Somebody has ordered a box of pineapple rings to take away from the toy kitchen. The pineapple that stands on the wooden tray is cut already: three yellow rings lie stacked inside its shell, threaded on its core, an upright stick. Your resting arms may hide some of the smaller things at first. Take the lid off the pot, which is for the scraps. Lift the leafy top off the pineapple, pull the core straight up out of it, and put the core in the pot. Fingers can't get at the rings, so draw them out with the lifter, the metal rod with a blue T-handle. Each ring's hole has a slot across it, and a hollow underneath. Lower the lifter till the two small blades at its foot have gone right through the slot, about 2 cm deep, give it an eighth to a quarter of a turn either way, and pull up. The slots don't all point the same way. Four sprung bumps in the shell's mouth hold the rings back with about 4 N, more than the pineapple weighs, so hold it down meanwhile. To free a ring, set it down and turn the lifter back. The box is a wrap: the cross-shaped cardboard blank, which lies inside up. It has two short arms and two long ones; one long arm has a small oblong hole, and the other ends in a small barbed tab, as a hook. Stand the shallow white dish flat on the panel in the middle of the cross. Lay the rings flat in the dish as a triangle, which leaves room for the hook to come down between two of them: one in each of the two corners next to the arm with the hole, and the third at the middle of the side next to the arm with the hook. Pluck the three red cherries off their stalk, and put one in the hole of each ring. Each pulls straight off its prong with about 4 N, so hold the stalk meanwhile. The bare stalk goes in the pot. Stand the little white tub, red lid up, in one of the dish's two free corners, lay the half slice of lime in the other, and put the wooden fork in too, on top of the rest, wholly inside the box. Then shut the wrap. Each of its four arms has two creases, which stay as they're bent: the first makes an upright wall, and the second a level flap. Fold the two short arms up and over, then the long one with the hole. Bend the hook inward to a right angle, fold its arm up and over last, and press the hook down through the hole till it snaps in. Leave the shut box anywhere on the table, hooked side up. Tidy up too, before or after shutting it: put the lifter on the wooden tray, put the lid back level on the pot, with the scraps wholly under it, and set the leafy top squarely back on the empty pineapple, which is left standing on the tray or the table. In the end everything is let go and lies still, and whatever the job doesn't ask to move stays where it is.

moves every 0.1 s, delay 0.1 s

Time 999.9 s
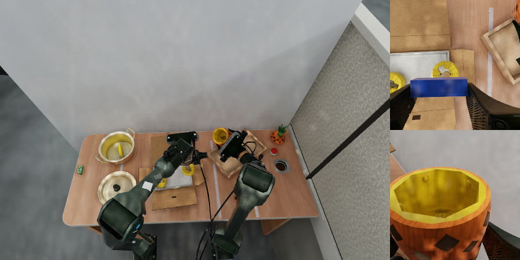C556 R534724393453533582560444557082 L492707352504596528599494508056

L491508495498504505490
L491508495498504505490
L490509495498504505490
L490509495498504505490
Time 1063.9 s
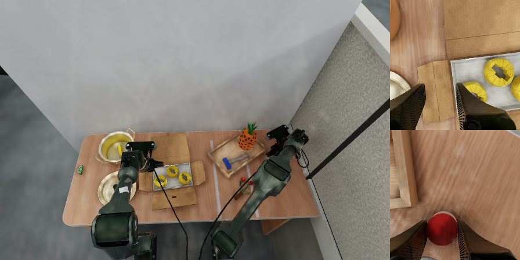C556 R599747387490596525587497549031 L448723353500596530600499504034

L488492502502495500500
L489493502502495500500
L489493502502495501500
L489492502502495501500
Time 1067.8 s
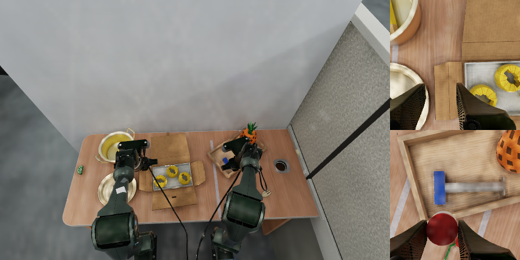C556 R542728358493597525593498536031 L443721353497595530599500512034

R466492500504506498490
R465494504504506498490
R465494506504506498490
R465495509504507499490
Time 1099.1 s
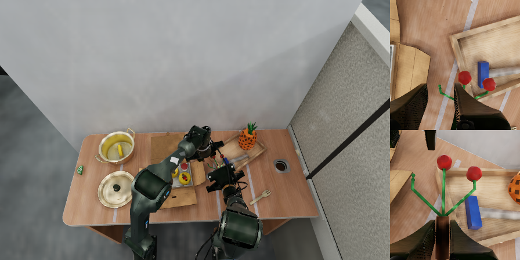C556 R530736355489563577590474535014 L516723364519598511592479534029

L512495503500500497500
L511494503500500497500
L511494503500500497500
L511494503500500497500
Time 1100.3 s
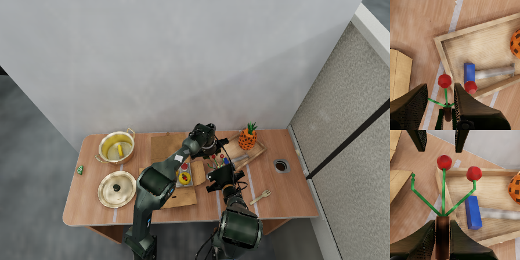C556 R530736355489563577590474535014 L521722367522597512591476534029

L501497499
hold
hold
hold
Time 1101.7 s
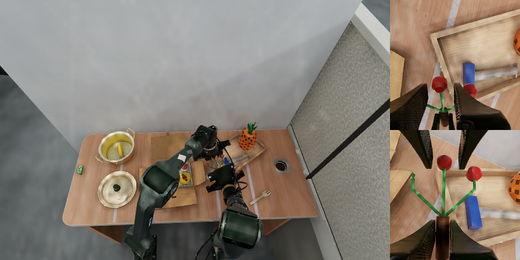C556 R530736355489563577590474535014 L523727367522597510591476535029

L501511503
L500508502
L500505502
L499504502
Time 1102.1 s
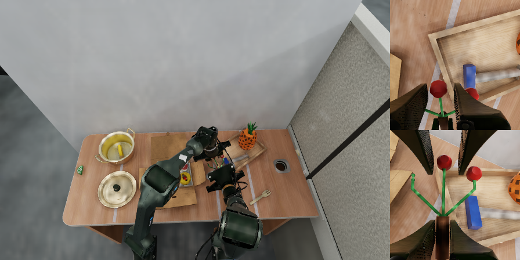C556 R530736355489563577590474535014 L523729367522597510591476535029

L499504502
L499504502501500501495
L499503501501500501495
L499502501500500501495
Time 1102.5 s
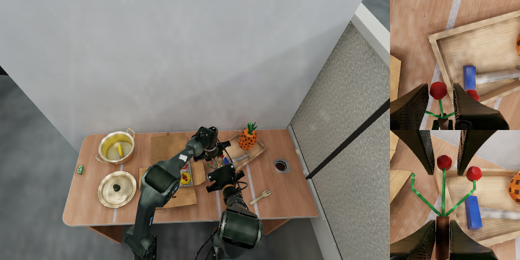C556 R530736355489563577590474535014 L523729367521597511591477535025

L500501500500500500495
L500500500500500500495
L500500500500500500495
L500500500500500500495
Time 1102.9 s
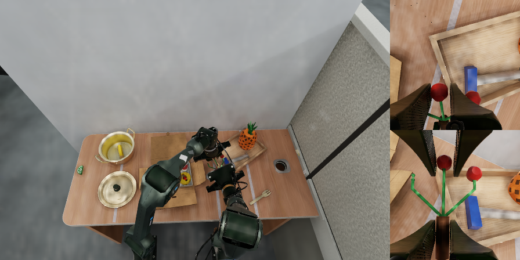C556 R530736355489563577590474535014 L523730367521597511591477535019

L500500500500500500495
L500499500500500500495
L500500500500500500495
L500500500500500500495
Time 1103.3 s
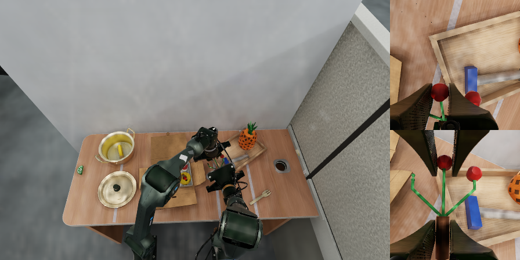C556 R530736355489563577590474535014 L523730367521597511591477535017

L500499500500500500507
hold
hold
hold
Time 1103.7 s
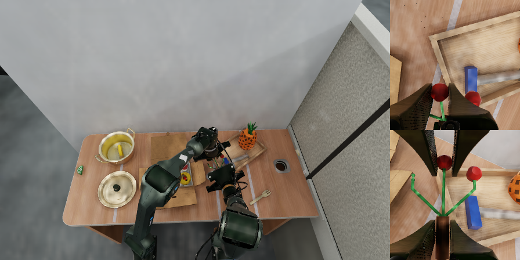C556 R530736355489563577590474535014 L523730367521597511591477535017

L498495505502499499500
L496490510504497499500
L494486514506496498500
L494481517508496498500
L492478520510495497500
R501502499 L491475523511494496500
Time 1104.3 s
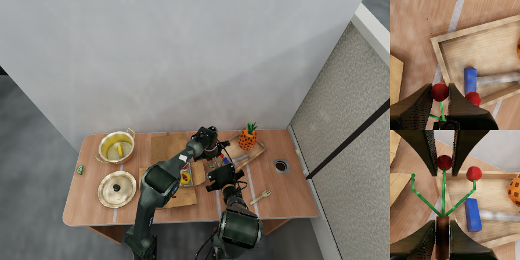C556 R529735355488561578590474535014 L522728368520597513590477537017

R502504497 L491474525511493496500
R502504497 L491474524510493495500
R501502499 L494478517508493495500
L495482513506493495500
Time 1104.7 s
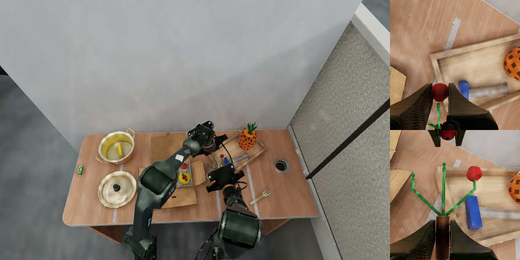C556 R530736354489563576590474535014 L520723374522595524587470540017

L495484511505493496500
R500498501 L494487509504493496500
R500498501 L495490507503495497500
R499498501 L496493505503497498500
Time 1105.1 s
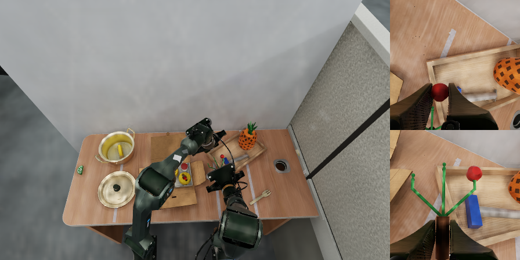C556 R530736354489564576590474535014 L520720376523593528583466544017

R499498501 L496495504
R499498501 L496495503
R499498501 L497495503
L497494503
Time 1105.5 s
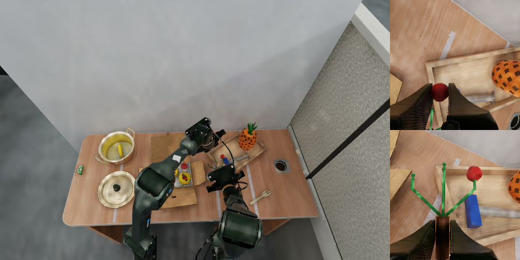C556 R530736354489564576590474534014 L519719377524593530582465545017

L497496503
L498497502
hold
hold
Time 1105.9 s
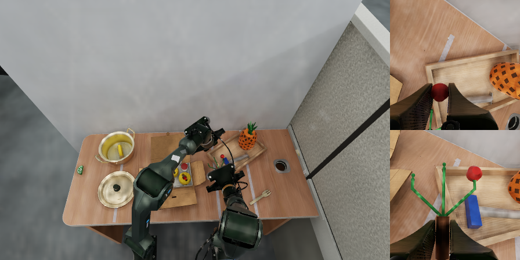C556 R530736354489563577590474534014 L519718378524592531582464545017

hold
L491499496498501501500
L482497492496502503500
L472504487494503505500
L466513483493504506500
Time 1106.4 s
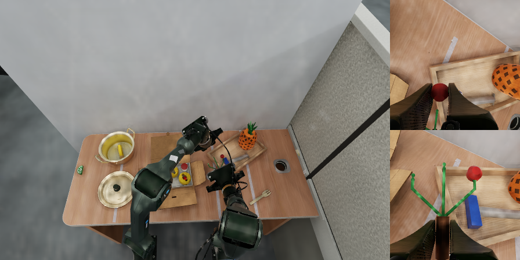C556 R530736354489563577590474534014 L514717377522593530583466545017

L467518481492504506500
L466520481492504506500
L466519481492504506500
L467518481492504506500
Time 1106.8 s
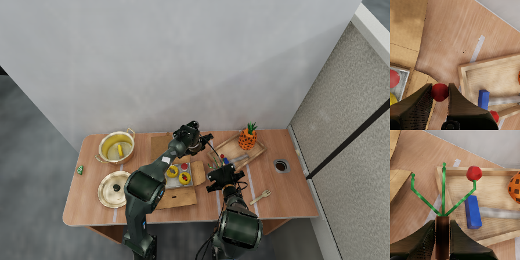C556 R530736355489563577590474534014 L503722372517596523586474545017

L467518481492505506500
L466518480492505506500
L467518481492504505500
L469517482492504505500
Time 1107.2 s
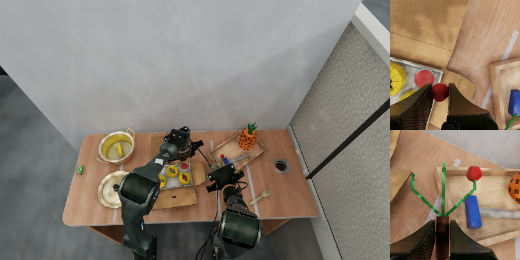C556 R530736355489563577590474534014 L490729366511598515589483543017

L472515483493504505500
L476513485494504504500
L480511487494503504500
L485508490495503503500
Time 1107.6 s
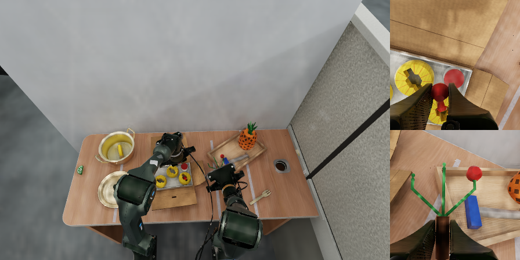C556 R530736355489563577590474534014 L482733361508599509590489541017

L488506491496502503500
L489506491496502502500
L490505491496502502500
L491505492496502502500
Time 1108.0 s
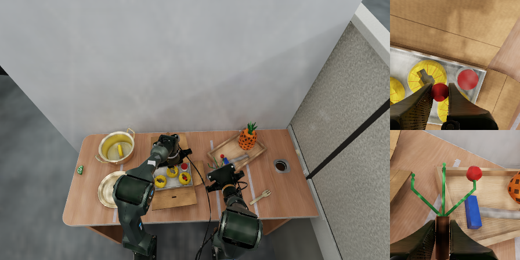C556 R530736355489563577590474534014 L479734360506600507591492541017

L492505492497502502500
L491505492497502502500
L492504493497502502500
L495503495497502501500
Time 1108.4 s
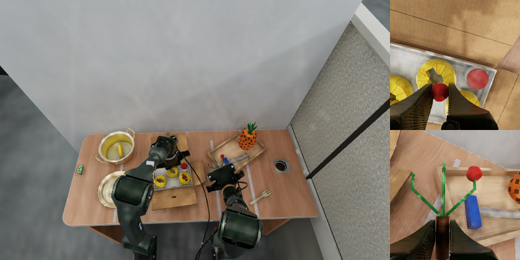C556 R530736355489563577590474534014 L476735358505600505591494540017

L498502496
L499502496
L500502496
L500502496
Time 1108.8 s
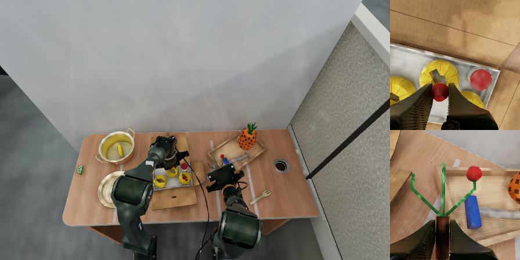C556 R530736355489563577590474534014 L476735358505600505592494539017

L500501497
L500501497
L500501498
hold
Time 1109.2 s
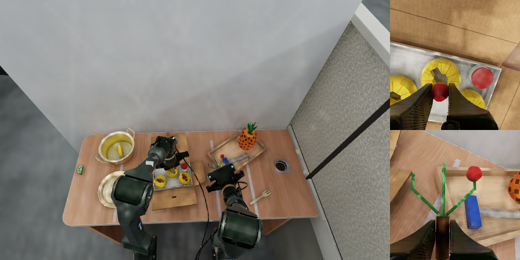C556 R530736355489563577590474534014 L476735358504600504592495539017

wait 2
L500506499
L500510499
L501512498
L501510499
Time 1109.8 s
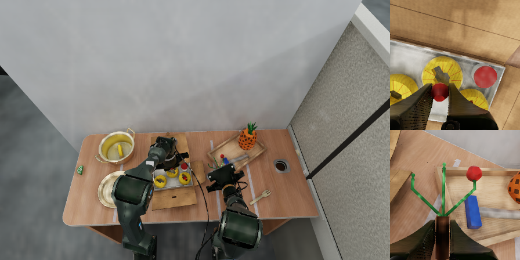C556 R530736355489563577590474534014 L475737357504600502592496539017

L502509501
L502509502
L502510502
L502510502
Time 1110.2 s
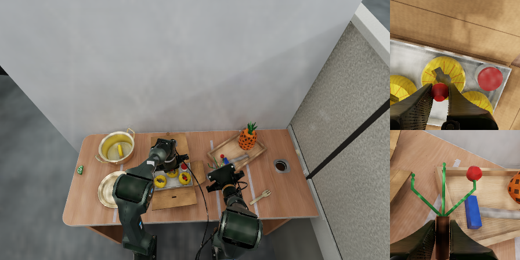C556 R530736355489563577590474534014 L475740356504600502592496539017

L502507502
L502504502
L502502502
L502502501
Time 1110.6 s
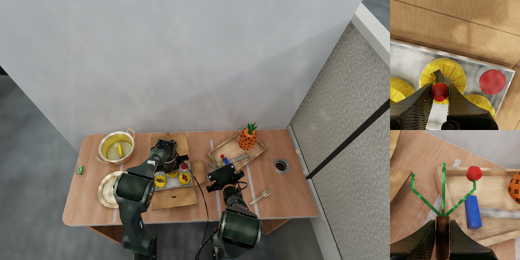C556 R530736355489563577590474534014 L475741356504600502592496539017

L502502501
hold
hold
hold
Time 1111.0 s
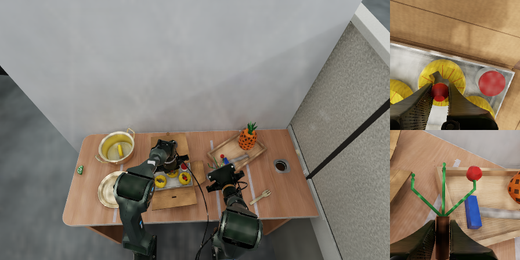C556 R530736355489563577590474534014 L475742357504600503592495539017

L500500500501500500514
L500500500501500500513
L499500500500500500507
hold
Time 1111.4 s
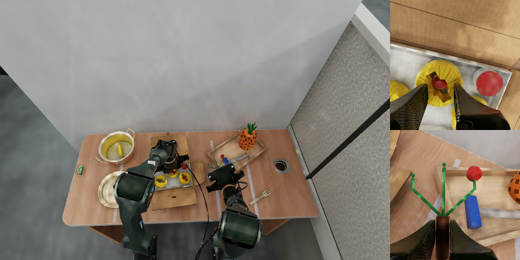C556 R530736355489563577590474534014 L476742357505600504592494539029

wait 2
L500488499
L501476499
L519467502501500499500
L537462506502500497500
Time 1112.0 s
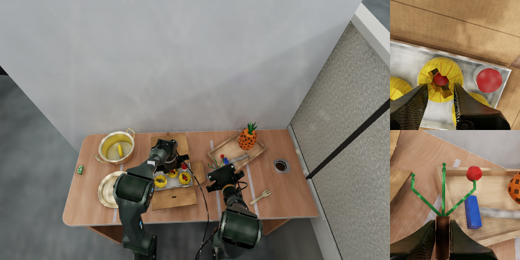C556 R530736355489563577590474534014 L476738357504600502592495539029

L546466507503500496500
L546471506503500495500
L542477505502500495500
L542481505501499496500
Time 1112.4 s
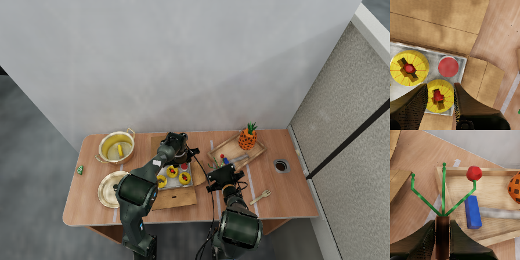C556 R530736355489563577590474534014 L489730360508599506593490537029

L543483505500499496500
L542484504500499496500
L543486504501500495500
L544487504501500495500
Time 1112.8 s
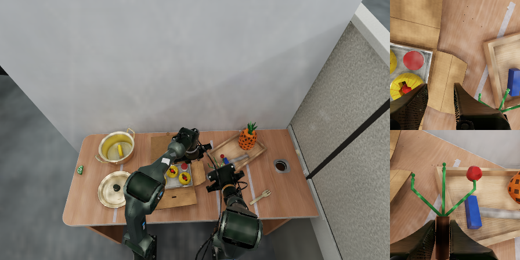C556 R530736355489563577590474534014 L504725362512599508592486536029

L543488504501499495500
L542489504501499496500
L539490504501499496500
L535491503501500496500
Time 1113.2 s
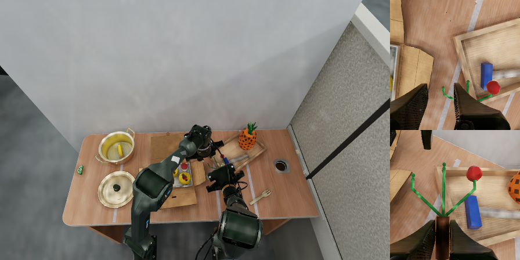C556 R530736355489563577590474534014 L517723365516598510592482535029

L529492502500500497500
L521493501
L517493500500499498500
L515494500
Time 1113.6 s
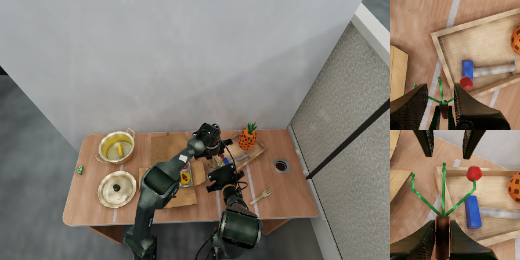C556 R530736355489563577590474534014 L524722366518598510592480534029

L515494500
L514494500500499498500
L512494500
L512494500
